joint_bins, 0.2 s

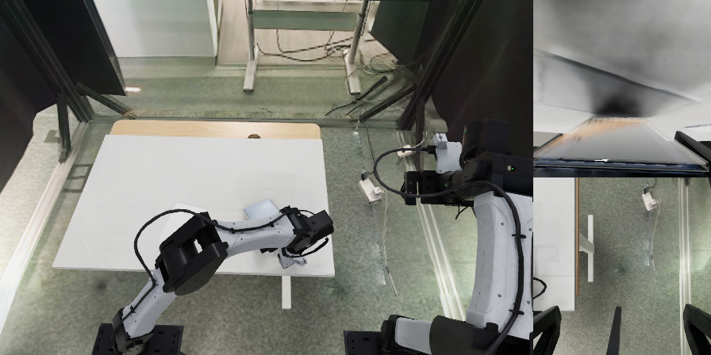R joints -12 77 97 -84 -6 -11, 274 -349 305, 45 1 -90, 1 -100 -1, 98. L joints -61 129 97 -57 -39 88, 302 -15 48, 56 29 -77, -51 86 -4, 86. Camera -109 -2 903, 57 1 -82, 3 -100 1

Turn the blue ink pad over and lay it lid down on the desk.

128 128 128 128 128 128 255 132 127 126 131 143 133 218
